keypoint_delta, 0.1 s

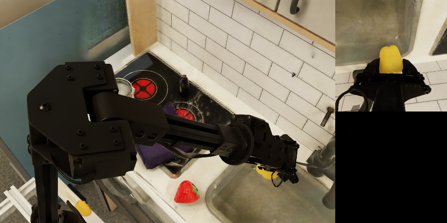R 182 538 277, 33 87 38, -63 -10 77, 43. Camera 595, 0 82 58, 100 0 0

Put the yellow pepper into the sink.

R516545486495499505513501489
